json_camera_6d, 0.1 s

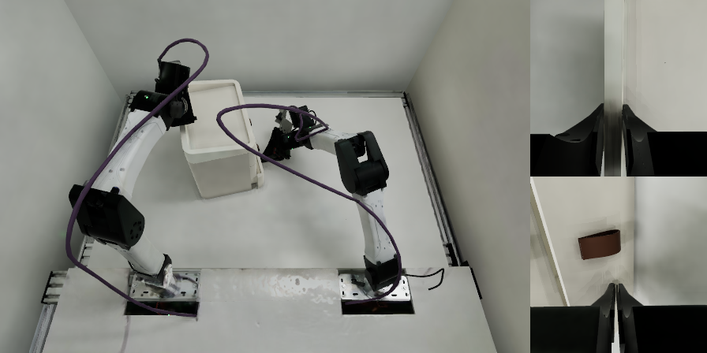R -8 -65 1090, -81 19 56, 59 31 75, 0. L -240 -170 890, -18 -25 95, 97 -21 13, 15. Camera 950, 0 -50 -87
{"right": {"position": [-0.008, -0.065, 1.090], "rotation": [0.030, -0.932, 0.362, 0.591, 0.308, 0.745], "gripper": 0.000}, "left": {"position": [-0.240, -0.170, 0.890], "rotation": [-0.172, -0.944, -0.281, 0.968, -0.215, 0.129], "gripper": 0.015}}

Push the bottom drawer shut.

{"right": {"position": [-0.024, -0.070, 1.074], "rotation": [0.033, -0.938, 0.345, 0.571, 0.301, 0.764], "gripper": 0.000}, "left": {"position": [-0.239, -0.168, 0.896], "rotation": [-0.174, -0.951, -0.257, 0.968, -0.213, 0.131], "gripper": 0.000}}
